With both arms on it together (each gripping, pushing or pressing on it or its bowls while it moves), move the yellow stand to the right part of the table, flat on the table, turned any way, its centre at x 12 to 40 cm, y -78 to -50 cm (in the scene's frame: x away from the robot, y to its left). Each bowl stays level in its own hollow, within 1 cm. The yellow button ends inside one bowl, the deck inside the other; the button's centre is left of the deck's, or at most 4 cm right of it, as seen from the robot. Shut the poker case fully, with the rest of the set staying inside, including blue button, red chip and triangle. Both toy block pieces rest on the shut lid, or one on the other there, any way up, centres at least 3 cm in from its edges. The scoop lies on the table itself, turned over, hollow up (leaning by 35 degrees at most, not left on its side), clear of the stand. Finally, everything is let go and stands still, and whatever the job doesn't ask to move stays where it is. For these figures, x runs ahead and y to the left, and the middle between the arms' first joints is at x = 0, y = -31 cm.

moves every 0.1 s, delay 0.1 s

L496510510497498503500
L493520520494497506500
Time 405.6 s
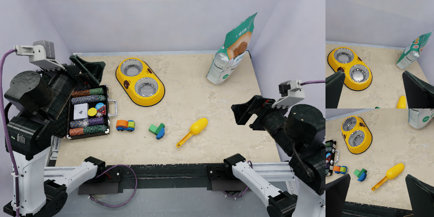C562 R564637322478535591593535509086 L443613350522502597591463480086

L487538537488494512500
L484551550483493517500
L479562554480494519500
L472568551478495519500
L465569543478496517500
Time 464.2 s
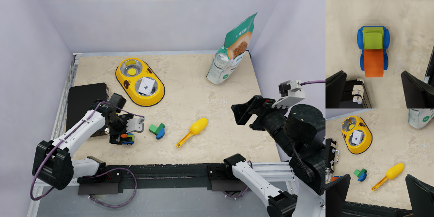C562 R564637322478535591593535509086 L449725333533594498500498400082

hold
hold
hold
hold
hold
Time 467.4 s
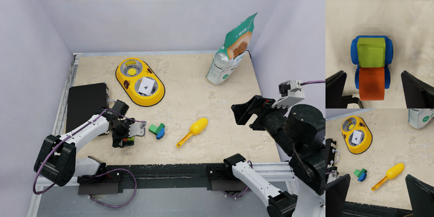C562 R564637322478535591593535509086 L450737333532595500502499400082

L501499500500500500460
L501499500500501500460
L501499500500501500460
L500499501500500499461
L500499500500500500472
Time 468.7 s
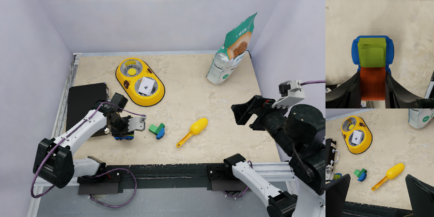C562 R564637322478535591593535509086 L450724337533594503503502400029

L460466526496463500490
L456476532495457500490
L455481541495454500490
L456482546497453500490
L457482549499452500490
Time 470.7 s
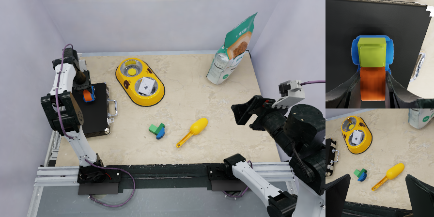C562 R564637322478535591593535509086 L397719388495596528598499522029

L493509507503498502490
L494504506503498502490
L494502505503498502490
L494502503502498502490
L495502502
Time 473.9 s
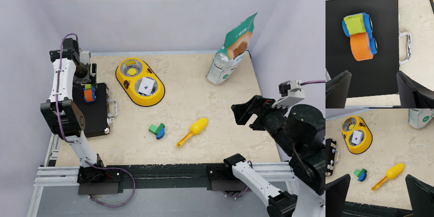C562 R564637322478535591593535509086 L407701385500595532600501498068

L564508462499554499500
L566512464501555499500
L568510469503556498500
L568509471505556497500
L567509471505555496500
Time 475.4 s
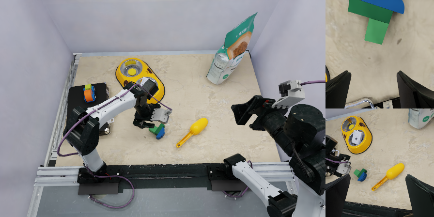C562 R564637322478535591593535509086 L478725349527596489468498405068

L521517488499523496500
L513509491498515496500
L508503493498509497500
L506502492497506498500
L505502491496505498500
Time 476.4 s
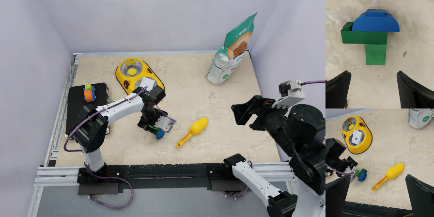C562 R564637322478535591593535509086 L484730348526595485448501415068

L504502491496504499500
L504502491496504499500
L504502491496504499500
L504502491496503499500
L504501493497503499500
L502499495
L500499497
L500499498
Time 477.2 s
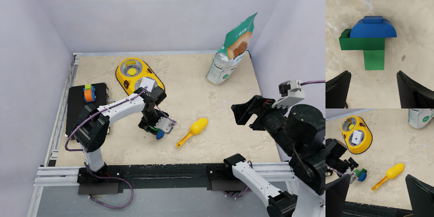C562 R564637322478535591593535509086 L486731347527595483446500416068

L500499498
L499499498
L499498498
L499498498
L499498498
L499498498
L499498498
L502508497499499500500
L505518496499498500500
L505526496
L504532497
L503522500
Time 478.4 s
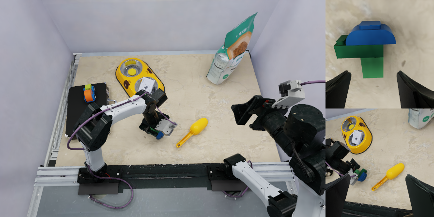C562 R564637322478535591593535509086 L486736345526595481444498417068

L503512502501497499500
L504503503502497498500
L503501502501497499500
L501501500500497499500
hold
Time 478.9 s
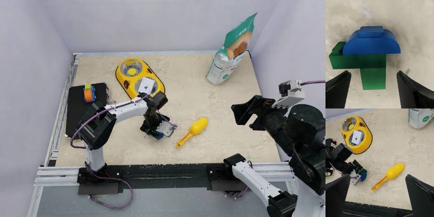C562 R564637322478535591593535509086 L487740346527595481444499417068

hold
hold
hold
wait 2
L500500500501499500460
L500499501501499500460
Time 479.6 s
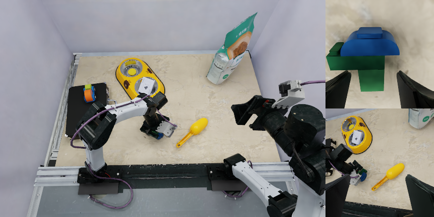C562 R564637322478535591593535509086 L487741345527594481446498416063

L500499501501500500460
L500498501501500500469
L500498501501501500469
L500498501501501500469
L500483501
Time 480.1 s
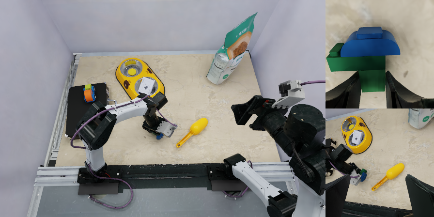C562 R564637322478535591593535509086 L487741345527594481447498415032

L500468501
L496445503
L491424505
L480427506503486499490
L467441503501472500490
L451464502498459502490
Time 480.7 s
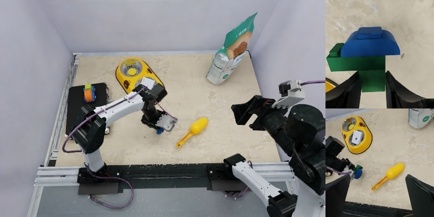C562 R564637322478535591593535509086 L486723347530594485451502413032

L444477503497452503490
L439486504497449503490
L439486506499448504490
L441485508500448503490
L442485509501448503490
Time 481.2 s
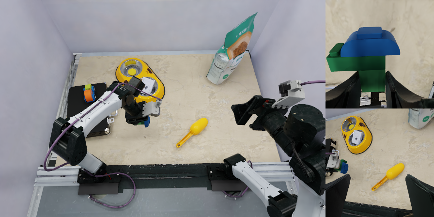C562 R564637322478535591593535509086 L465716348534594500506498400032

L442488509501448503490
L441490509501448503490
L441493510501448503490
L441494510501448503490
L440495510501448503490
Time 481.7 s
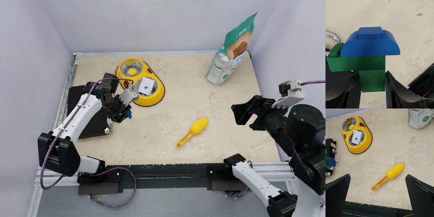C562 R564637322478535591593535509086 L443712350527595518565496424032

L440496511502448504490
L440497512502449504490
L440498512503449504490
L442499512503450505490
L444501511503450505490
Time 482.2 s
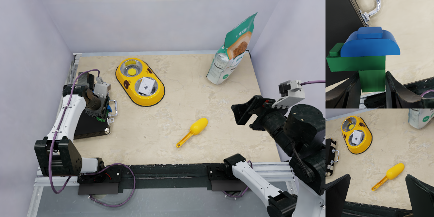C562 R564637322478535591593535509086 L421712351510595528598496478032

L453504510502458505490
L459507510501464504490
L470517509501477504490
L476525508501486505490
L483527506502493505490
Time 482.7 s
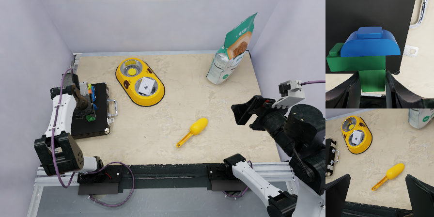C562 R564637322478535591593535509086 L408715352497596529597496523032

L486524507502496505490
L487518510504497505490
L487516511504498505490
L487511510503498505490
L487506508503498505490
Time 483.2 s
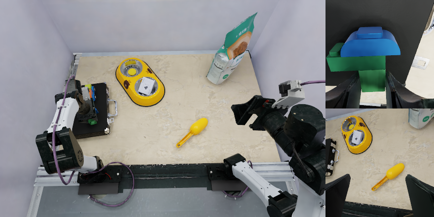C562 R564637322478535591593535509086 L408724351496596528597496526032

L488501508503498505490
L488501505502498505490
L489501504501498505490
L489500503501498505490
L489500503501498505490
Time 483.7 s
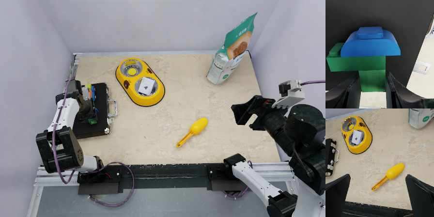C562 R564637322478535591593535509086 L407725352495595530596496526032

L489500503501498505490
L490500503501498505490
L490500503500499505490
L490500503500499505490
L490500503501499504490
L490500503501499504490
L490500503501499504490
L489500503500499505490
L489500503500499505490
L490500502500499504490
L492500503500499504490
L492500503500499504490
L492500503501499504490
L492500502501499504490
L492500502501499503490
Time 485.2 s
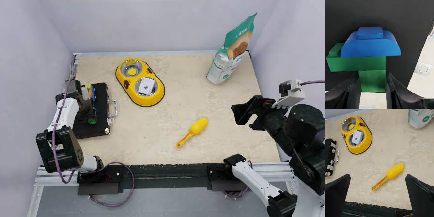C562 R564637322478535591593535509086 L406725353494595530596497527032

L493500502500499503490
L493500502500499503490
L493500502500500503490
L493500502500500503490
R500500500500500500480 L493500502500499503540
R500500500500500500480 L493500502500499503540
R500500500500500500485 L493500502500500503540
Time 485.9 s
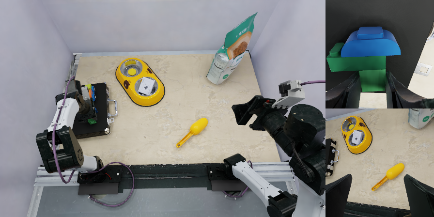C562 R564637322478535591593535509074 L406725353494595530596497527050

L493500502500500503519
L493500502500500503515
L493500502500499503510
L493500502500500503500
L494500502500500503500
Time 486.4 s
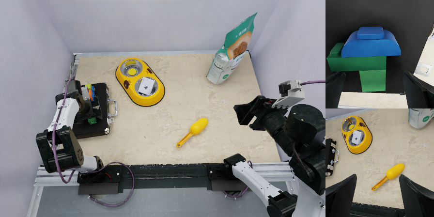C562 R564637322478535591593535509066 L406726353494595530596497527085

L494499502501500503500
R493510508494502502500 L494483501
R486520516487503505500 L495468501
R474538528476506508500 L495445500
R463554539466509509500 L495425501501500503500
R462569543460518507500 L496426497
R463576540459522505500 L498437490
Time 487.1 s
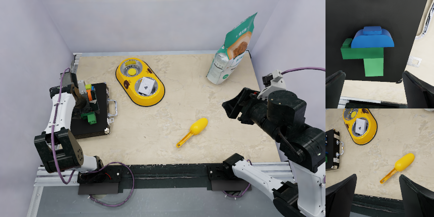C562 R555646329475552582591542501066 L405712356493594532596498527085

R463578527463524503500 L499464483496500501500
R464576517467525500500 L499481483495500501500
R468576508473526496500 L499491486496500501500
R472578505476527492500 L498491492
R479579499481527489500 L497491496
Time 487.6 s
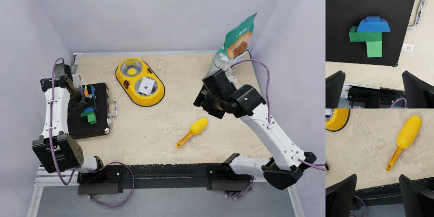C562 R537676341493586551587530461066 L406702353494595530596498528085

R482579498486527487500 L496490498
R488581495490525485500 L496490499502500503500
R493582493494523484500 L496490499502500503500
R500577492498520485500 L496490499502500503500
R505572492501517487500 L496490499502500503500
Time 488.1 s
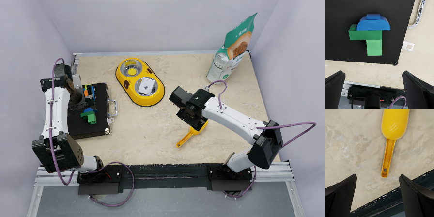C562 R527708338519594529577504436066 L406702353494596529596498528085

R509557495503512491500 L496490499502500503500
R511545497504508493500 L497490499502500503500
R510525500505505495500 L498491500
R508511501504502496500 L499495500
R508503500503501495500 L499498500
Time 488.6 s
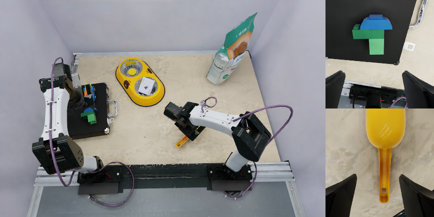C562 R527728336528593525569499427066 L405700353491595530596500528085

R510501499502500494500
R513501497501500493500
R513501496500500493500
R514501495500500493500
R514501495500500492500
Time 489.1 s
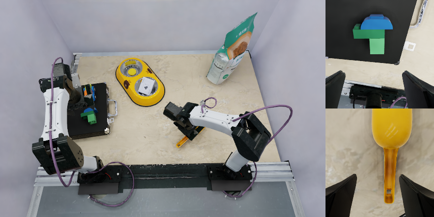C562 R526728337526593527568502427066 L405700353491595530596500528085

R514501495500500492500
R514501495500500492500
R514501495500500492500
R514501494500499492500
R514501494499499493500
R514502494499500493500
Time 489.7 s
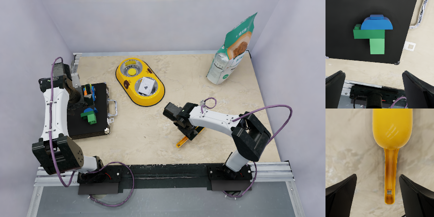C562 R526728337527592528568503427066 L405699353491595530596500528085

R514502494498500493500
R514502494498500493500
R513502494498500493500
R513501494498500493500
R513501494498500494500
R513501494499500494500
R513501494499500494500
R513501494499500494500
R513500494499500494500
R513500494499500494500
R511500495499500495500
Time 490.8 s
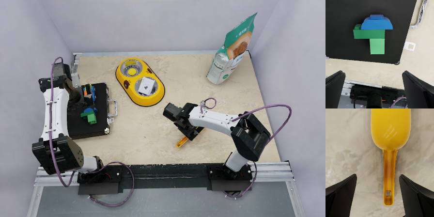C562 R526729337528592528568502426066 L405699353491595530596500528085

R510500495499499495500
R510503494499499495500
R510505493499499496500
R511508492499499496500
R509508493499500497500
R506508496
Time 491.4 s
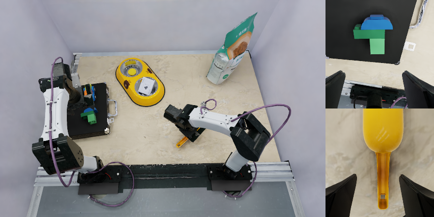C562 R529731335531591527568499427066 L405699353491595530596500528085

R504507497
R503508497
R504509497
R503510498
R503511498
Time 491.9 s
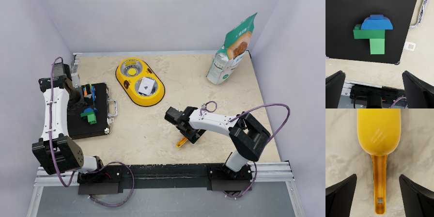C562 R529733335531591527568499427066 L405699353491595530596500528085

R503511499
R503511499
R503511499
R503511498
R503512498
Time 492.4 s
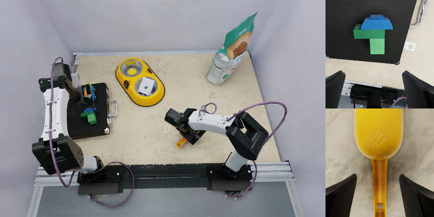C562 R529737335531591527568499427066 L405699353491595530596500528085

R503511499
R503511499
R503511499
R503511498
R500500500500500500500
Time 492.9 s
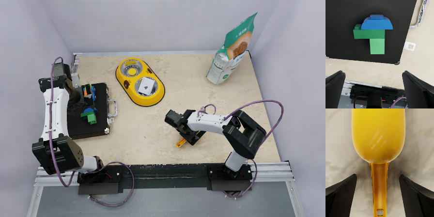C562 R529740335531591527568499427066 L405699353491595530596500528085

R500500500
R500499500
hold
R499498500
R499497500
R499496500
R499495500
R499494500
R499494500
R499494500500500500460
R499494500500500500460
R499494500500500500460
R499494500500500500472
R499495500500500501477
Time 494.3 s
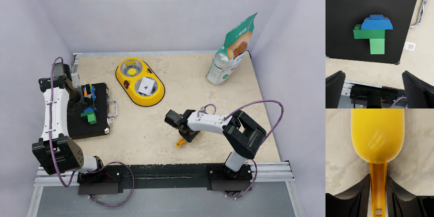C562 R529739335531591527568499427022 L405699353491595530596500528085

R499496500500500501480
R499497500500500501480
R499498500500500501480
R499484500 L508504512505498495500
R499469500 L516508523510495490500
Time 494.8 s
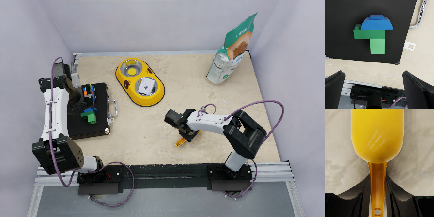C562 R529738335531591527568498427020 L405699353491595531596500528085

R490457507501500506490 L529515544519491481500
R482452513502500511490 L541523560526487474500
R466469526502501523490 L555522566529487466500
R451488536501500533490 L563512571532489461500
R439503546501500542490 L569498567533492456500
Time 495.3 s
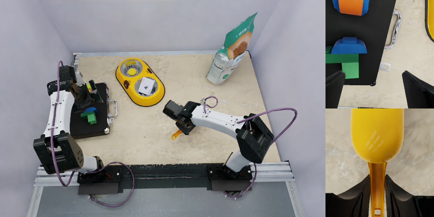C562 R522724340519593531566511426020 L414708366505588547590475537085

R424506554504498548490 L572489561533495453500
R420502558507494551490 L577481546530500451500
R422497559510491551490 L580474533528505449500
R432480561516487551490 L582467514524511449500
R440464562522485551490 L582463498521517449500
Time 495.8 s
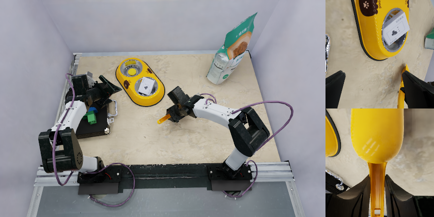C562 R503725359474590535549543424020 L439711382538559571562426528085

R453452556528481549490 L581462476516523451500
R464444551532479547490 L579462460514528453500
R477438541538476543490 L573467449511530460500
R487433533542475540490 L568472444509530465500
R498437519545474533490 L557479454509524474500
